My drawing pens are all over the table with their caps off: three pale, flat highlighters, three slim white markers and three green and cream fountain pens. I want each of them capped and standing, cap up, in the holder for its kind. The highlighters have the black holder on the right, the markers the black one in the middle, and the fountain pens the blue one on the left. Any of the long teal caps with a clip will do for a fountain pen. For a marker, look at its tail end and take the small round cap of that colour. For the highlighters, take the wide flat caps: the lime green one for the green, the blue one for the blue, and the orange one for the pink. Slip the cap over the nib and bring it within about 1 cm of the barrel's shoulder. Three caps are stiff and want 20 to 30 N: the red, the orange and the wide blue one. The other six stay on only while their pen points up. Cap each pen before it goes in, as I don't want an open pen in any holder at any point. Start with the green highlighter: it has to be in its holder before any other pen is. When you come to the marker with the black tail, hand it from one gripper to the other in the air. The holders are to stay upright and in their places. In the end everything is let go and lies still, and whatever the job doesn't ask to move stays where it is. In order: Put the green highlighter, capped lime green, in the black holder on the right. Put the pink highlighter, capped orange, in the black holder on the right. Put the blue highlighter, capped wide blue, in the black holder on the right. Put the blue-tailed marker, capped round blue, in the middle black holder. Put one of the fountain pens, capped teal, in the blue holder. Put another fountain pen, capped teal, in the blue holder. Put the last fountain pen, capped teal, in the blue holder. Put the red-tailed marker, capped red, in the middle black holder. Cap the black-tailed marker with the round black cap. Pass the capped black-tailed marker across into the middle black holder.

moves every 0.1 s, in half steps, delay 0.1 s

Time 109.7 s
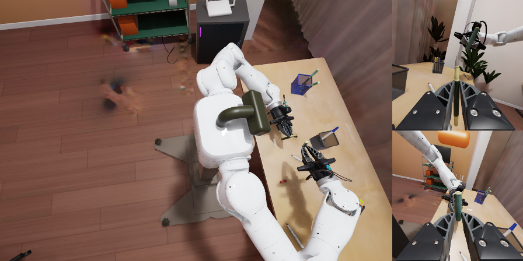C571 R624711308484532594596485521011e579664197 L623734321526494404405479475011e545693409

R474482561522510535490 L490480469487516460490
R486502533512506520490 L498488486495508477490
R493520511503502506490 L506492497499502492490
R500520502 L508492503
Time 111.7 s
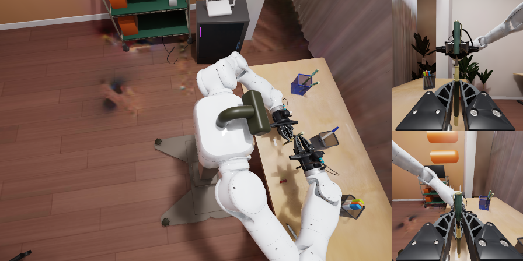C571 R620713318486517598599502514011e581670200 L620731316514482403401499486011e550698402

R500506502
R500506500
R500506500
R500508500
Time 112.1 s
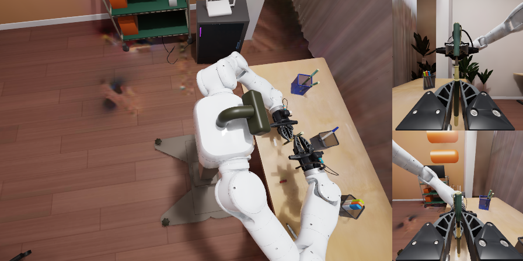C571 R620714318486517598599502514011e581671200 L620731316514482403401499486011e550698402

R500508500
R500506500
R500504500
hold
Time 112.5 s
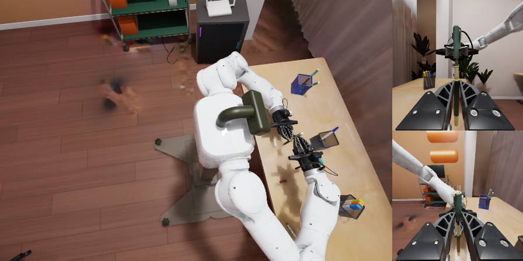C571 R620715318486517598599502514011e581671201 L620731316514482403401499486011e550698402

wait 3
R498504500
R498506498
R498512498
R500516500
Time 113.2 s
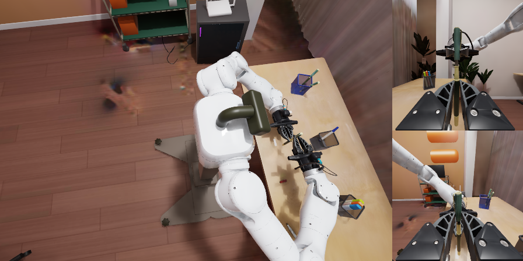C571 R620716318486517598599502514011e581671201 L620731316514482403401499486011e550698402

R500522500
R500526500
R500528500
R500528500
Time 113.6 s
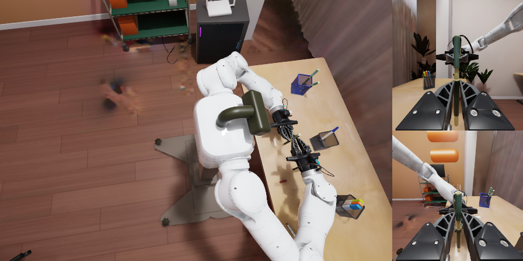C571 R620720318486517598599501514011e582673202 L620731316514482403401499486011e550698402

R500524500
R500520498
R500512498
R500508498
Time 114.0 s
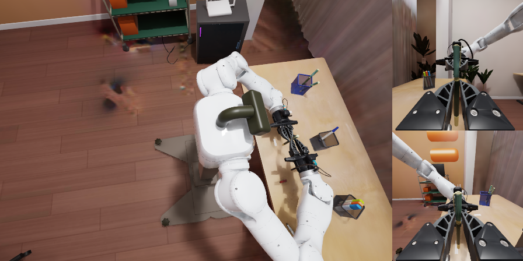C571 R620724318486516598599502514011e583675203 L620731316514482403401499486011e550698403

R500504498 L502502500510500503490
L502502500520500504490
L500498500536500504490
L498498500548502506490
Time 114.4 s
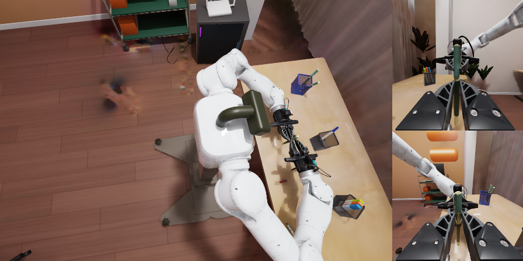C571 R620725318486517598599502514011e583675203 L621732316515494401401498485011e549694406

R496500500 L498494500554502505490
L498492498556502505490
L498492498548502506490
L500492498540502503490
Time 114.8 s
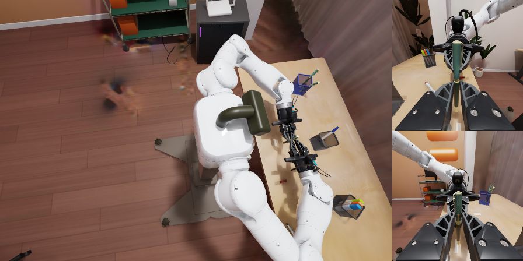C571 R620725318486517598599502514011e583675203 L621732316513532406401497485011e548683413

L500492498522502501490
L500492498506502499490
R500502500500500500516
R500502500500500500516 Le496508498
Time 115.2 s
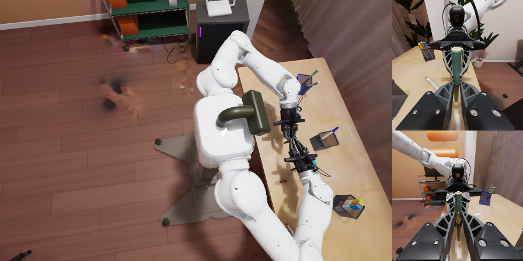C571 R620725318486517598599502514012e583675203 L620731316512545411401498486011e549679414

R500500498500500500513 Le496508498
R505496495 L496504498
R509494479 L510500519500492502490
R510490465 L523498541501482504490
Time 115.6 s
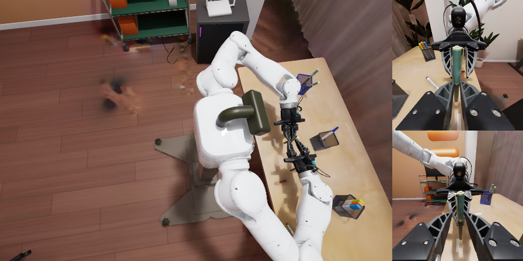C571 R619725317485517597599502515025e582674203 L621731316513545411401498485011e548679415

R523506463486494486519 L536494567503472504490
R530520465473484474519 L541490578503470504490
R540528473464478469511 L547488592503466504490
R543536477458474469500 L552488599504464502490
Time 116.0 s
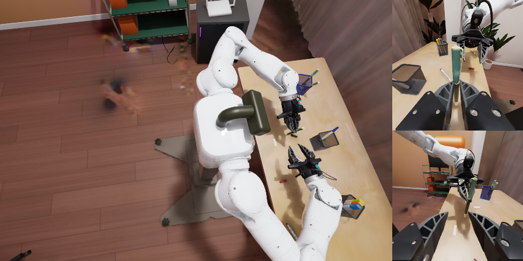C571 R623729309479532592597494524043e583671203 L628730330528547416406495466011e543676418

R549540482454472466500e543486540 L557488610506462503490
R552546484450472464500e546488548 L559486612506460503490
R554546489450472466500 L560484616506458503490
R554546491448470465500 L558484618506458503490
